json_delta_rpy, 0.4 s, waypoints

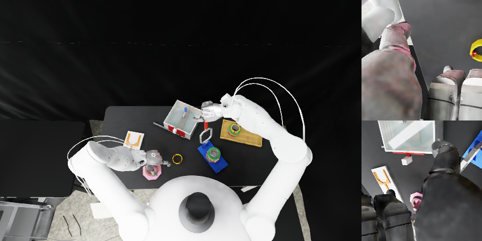R 531 -64 323, 56 27 -78, 28 -95 -13, 85, tips -53 -54 197, -50 -152 196, -18 -80 94, 2 -80 88, 23 -81 82. L 281 176 96, -21 -16 -97, 60 -80 0, 75, tips -51 59 197, -50 147 197, -17 77 97, 3 78 91, 24 78 85. Camera 8 50 1295, 45 1 -90, 0 -100 -1

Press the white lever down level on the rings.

{"right": {"position": {"x": -11.7, "y": 4.7, "z": 5.4}, "rotation": {"roll": -7.5, "pitch": -2.1, "yaw": 8.2}, "grip": 0.92, "index": {"index_x": 0.3, "index_y": 0.7, "index_z": 0.1}, "little": {"little_x": 0.0, "little_y": -0.1, "little_z": -0.1}}, "left": {"position": {"x": 0.0, "y": 0.2, "z": 0.0}, "rotation": {"roll": 0.1, "pitch": 0.0, "yaw": 0.0}, "grip": 0.82, "thumb": {"thumb_x": 0.2, "thumb_y": 0.4, "thumb_z": 0.0}, "index": {"index_x": 0.2, "index_y": -0.6, "index_z": 0.1}, "ring": {"ring_x": 0.0, "ring_y": 0.1, "ring_z": -0.1}}}
